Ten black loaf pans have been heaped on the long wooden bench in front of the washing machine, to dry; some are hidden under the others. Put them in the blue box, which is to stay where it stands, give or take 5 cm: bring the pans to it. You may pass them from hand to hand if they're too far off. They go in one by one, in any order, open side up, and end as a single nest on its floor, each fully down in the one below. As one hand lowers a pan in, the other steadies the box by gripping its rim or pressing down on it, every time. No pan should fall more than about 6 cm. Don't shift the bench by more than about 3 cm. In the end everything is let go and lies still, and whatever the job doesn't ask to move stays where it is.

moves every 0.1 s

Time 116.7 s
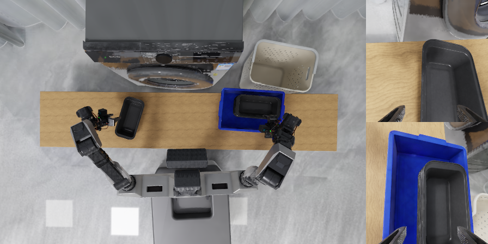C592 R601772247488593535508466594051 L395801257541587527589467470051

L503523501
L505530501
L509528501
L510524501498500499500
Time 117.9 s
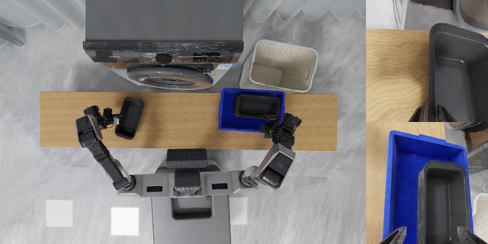C592 R601772247488593535508466594051 L397814259541587528590466472008

L502501499
L502501500
hold
L502501500
L502501500
L502501500
L502501500
L502492499
L502483499
L501461499
L499442504
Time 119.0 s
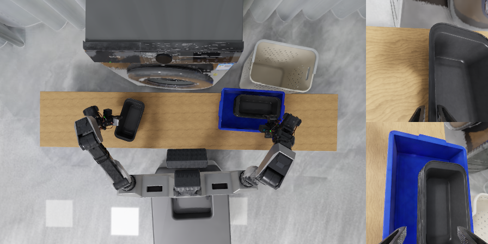C592 R601772247488593535508466594051 L399807256542588523589464473008

L501427508504500501493
L502423508504500501493
L525435508503501501493
L544449509504502501493
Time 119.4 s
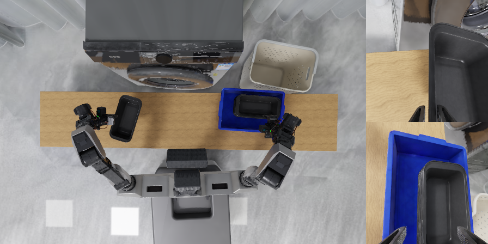C592 R601772247488593535508466594051 L403783258540588525590466473008

L565470507503506500493
L572486504502507499493
R492498500500496500500 L576494503502508498493
R484497501500492500500 L576496503502508498493
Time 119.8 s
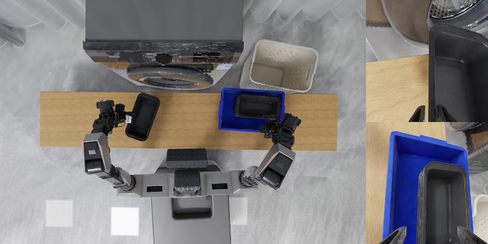C592 R599771247487593534505466594051 L429778260541588523589467468008

R465494501500483500500 L577494504502508498493
R451491501500476499500 L577494504502508498493
R439488502501471500500 L577495504502508498493
R434487503501469501500 L577496505502507498493
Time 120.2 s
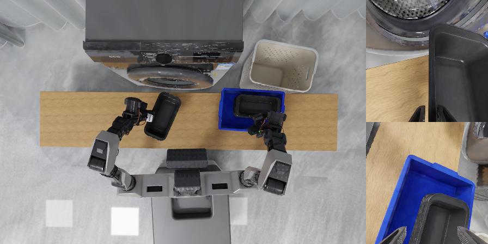C592 R581768247478593528475467591051 L457777262542588520586468462008

R433487502501468501500 L577497504501507498493
R434488501501468501500 L577497504501507497493
R433488500500467501500 L577497504501506497493
R432489500500467501500 L576497504501506498493
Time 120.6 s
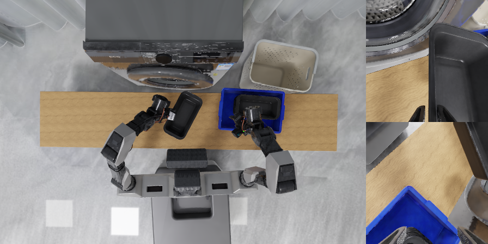C592 R556763248468593518439465571051 L485778264544588517583467456008

R439492500499472501500 L568497504501506498493
R448494499499476501500 L560497504501505498493
R465496500499483500500 L542497503500503498493
R476498500499489500500 L530496502
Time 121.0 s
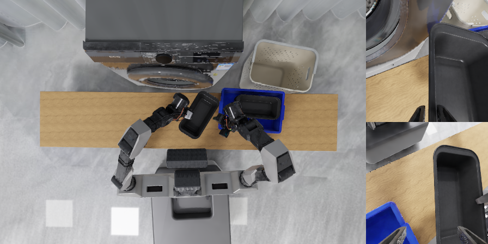C592 R539760248463593508422465551051 L505778264545588515580467451008

R489500499499495499500 L514495503
R496501499 L507495502
L503495502
L502495502
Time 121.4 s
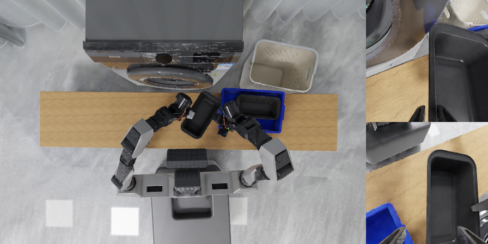C592 R537760248464593506420465549051 L507779264545588514580467451008

L502495502
L502494502
L502495502
L503495502
L502494502
L502494502
L502494502
L502494502
L502494502
R497508500 L502494502
R493516500500500501500 L502495502
R489529499 L502495502
R486538498498501501500 L502495501
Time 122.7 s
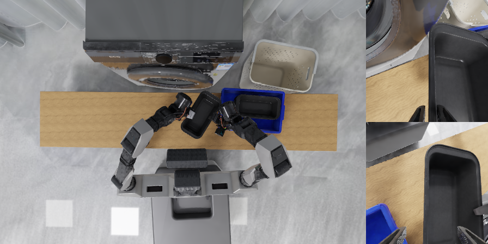C592 R533767249462592508421463549051 L507778265546588514580466451008

R487537498 L502495501
R490532497 L502495501
R493521498499500500460 L502496501
R495514498499500500460 L502495501
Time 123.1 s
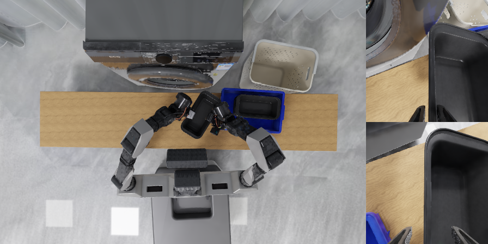C592 R530777249462592506421464550029 L507778265546588514580466451008

R498507499499500500462 L502495501
R499503499499500500480 L502496501
R498500501500500501493 L503495501
R498500501500500501493 L503495501
R498500501500500501493 L503495501
R498499501 L503495501
R498499501 L504494501
R498499501 L504494501
R498499501 L503495501
R498499501 L503494501
R498499501 L503494501
L503495501
L503495501
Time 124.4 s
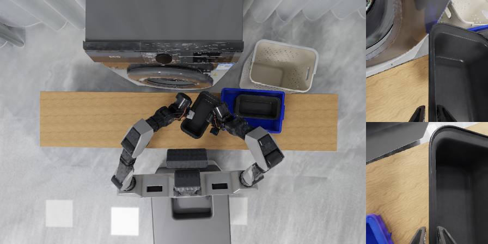C592 R530779248463593505420466550007 L506779265545588514581467451008

L503494501501500498533
L504494501501500498533
R509499500501504500493 L500487501501500499524
R519499499501507500493 L496482499500500500505
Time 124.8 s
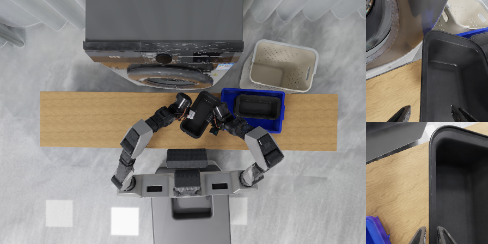C592 R530779248462592506422465552007 L507775265547587515580466450039

R540498498500516499493 L498467494503503499500
R555497498500523499493 L503455490505507497500
R568496499501528498493 L526480480511516492500
R572495499501530498493 L545512475516523488500
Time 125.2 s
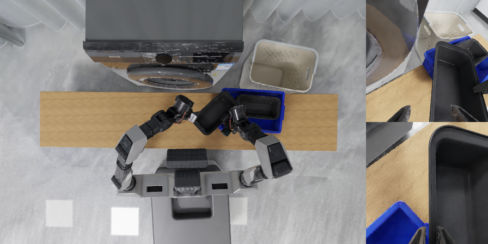C592 R551779247466593515441466574007 L514762262558579520568466434039

R575495500501532498493 L552540463515526490500
R575495501501532498493 L552550461513526492500
R575496503501533498493 L553547463514526491500
R575497504501533498493 L553545465515526490500
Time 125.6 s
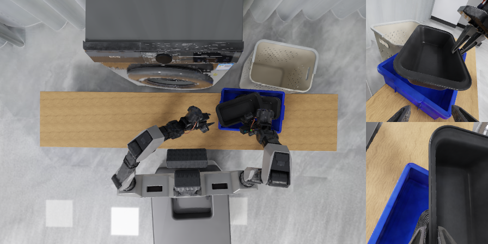C592 R578778249476593529477466591007 L536776249576564512533478408039

R567498504500529497493 L553546465515526491500
R558499503499525497493 L553547466515525491500
R540500503499517499493 L550546471512521491500
R527501501499512499493 L545547475510517493500
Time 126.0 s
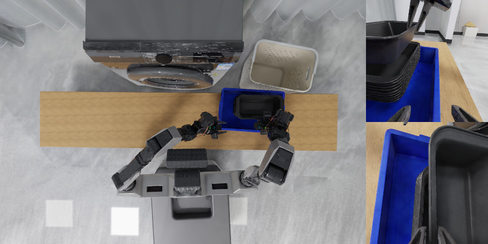C592 R597777251487593534504466594007 L557791238586551497499496400039

R513501500499506499493 L534544484506510497500
R506500499 L526541489502505499500
R503499499 L516531494
R502500498 L509523497
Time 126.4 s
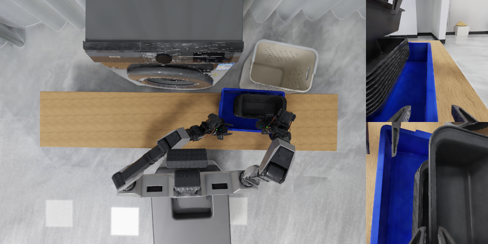C592 R599777251488593534506466594007 L566803235587549493492500400039

R502500498 L503514498500501501461
R502500498 L501507499500500501461
R502506499 L499504500500500501476
R502513498 L499504499500500501488
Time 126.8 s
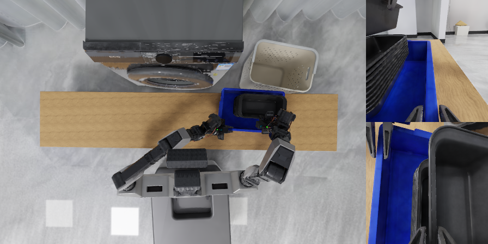C592 R599778252488593536506465593007 L567804235587549493492501400013

R501524497 L499504499500500501488
R500532496 L499504499500500501488
R500532495 L499508499
R500528494 L499511499
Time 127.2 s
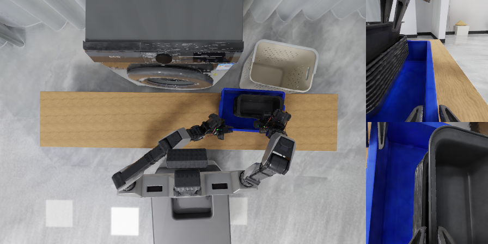C592 R599788252488593535506465594007 L567804235587549493492501400013

R500519495 L498511499
R500513497 L498511499
R500507497499501500529 L498511498
R500504497499500500529 L498511498
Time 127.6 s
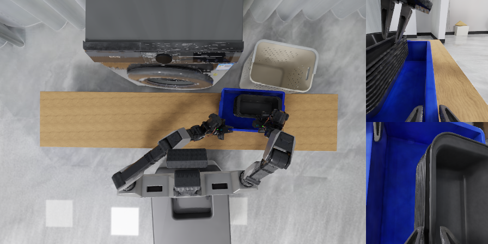C592 R600792252489593536507465593022 L568804235587548493492501400013

R500502496499500500522 L498510498
R500502495499501500505 L498511498
R500502495 L498511498
R500502495 L498510498
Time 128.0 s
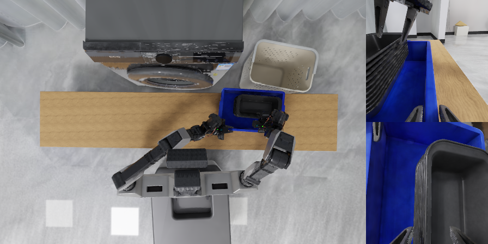C592 R600792252489592536506464593035 L568804235587548493492501400013

R500501496 L498510498
R500502495 L498511498
R500501497 L498511498
R500501497 L498510498
R500501497 L498511498
R500501497 L498511498
R500501497 L498510498
R500501497 L498510498
R500501497 L498511498
R500501498 L498511498
L498511498
L498510498
L498510498
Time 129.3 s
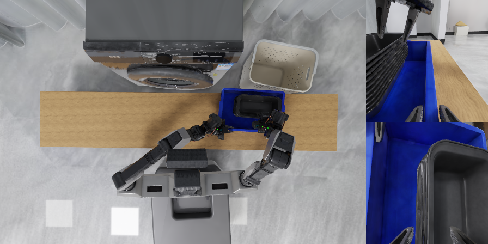C592 R599792252489593536507465593035 L568804235587548493492501400013

R501494498499500500516 L498507498499500502528
R501487497499500500516 L497503498499500502528
R503469498501500500510 L495498499500500502521
R504455498 L494492499
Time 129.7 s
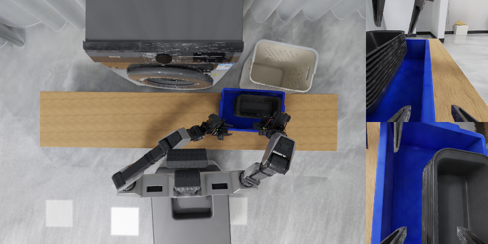C592 R599786248487594532508469595051 L567805234587550492491500400039

R506450498503500498500 L488480501
R506453498503500498500 L483470503
R504466499503500499500 L479468505
R504477500 L478471505
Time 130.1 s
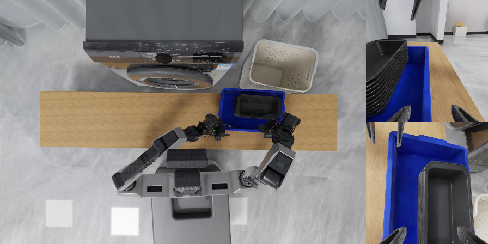C592 R600771247488593534507467594051 L561794234587549492491500400039

R502489500 L482483503
R502496501 L486491502
R501498501 L492497502
L495502502
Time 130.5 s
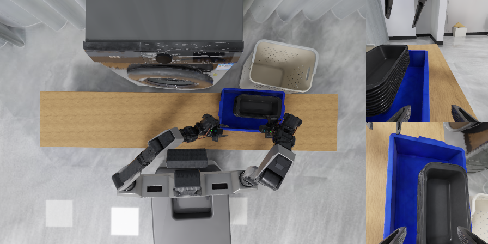C592 R600770247488593534508466594051 L557789234587549492491500400039

L497504502
L497504502
L497504502
L498503502
L498502501
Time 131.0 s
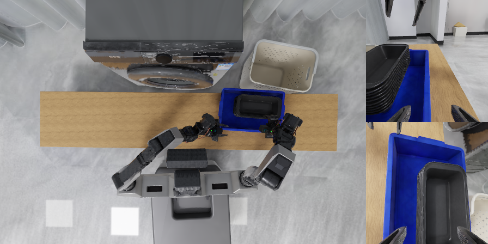C592 R601770247488593535508466594051 L557790234587549493491501400039

hold
hold
hold
hold
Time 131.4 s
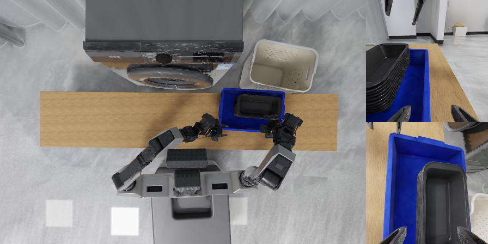C592 R601769247488593535507466594051 L557790234586550493491500400039

hold
hold
hold
hold
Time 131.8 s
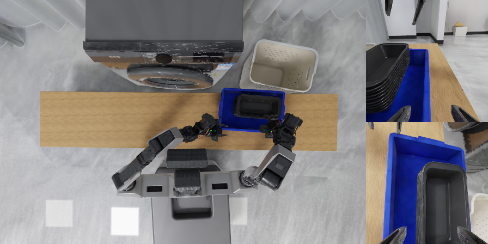C592 R601769247488593535507466594051 L557790234586550493491500400039

hold
hold
hold
hold
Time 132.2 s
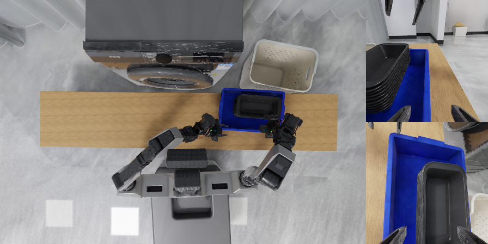C592 R601769247488593535507466594051 L557790234586550493491500400039

done
